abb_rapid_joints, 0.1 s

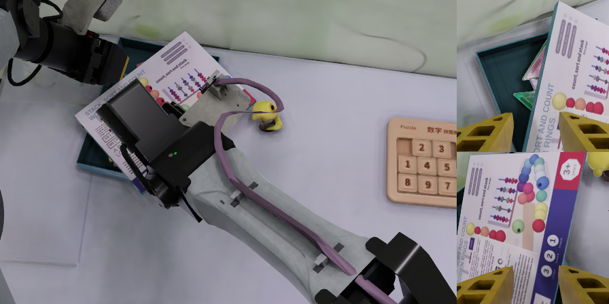R joints 50 113 84 -35 24 78, 349 86 96, 57 5 -82, -44 -82 -36, 33. L joints 10 119 91 -47 32 27, 454 217 79, 30 -49 -82, -42 -84 35, 34. Camera 56 -2 817, 35 4 -94, 11 -99 0
T_ROB_R: MoveAbsJ [50.3,113.0,84.5,-35.2,24.0,78.3], vmax, fine, tool0;
T_ROB_R: g_MoveTo 33.5;
T_ROB_L: MoveAbsJ [9.5,119.4,91.2,-47.5,31.8,26.7], vmax, fine, tool0;
T_ROB_L: g_MoveTo 34.3;

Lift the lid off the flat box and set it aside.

T_ROB_R: MoveAbsJ [50.7,118.2,90.3,-43.2,30.0,89.8], vmax, fine, tool0;
T_ROB_R: g_MoveTo 33.9;
T_ROB_L: MoveAbsJ [9.1,123.4,98.1,-54.3,36.6,37.9], vmax, fine, tool0;
T_ROB_L: g_MoveTo 33.8;
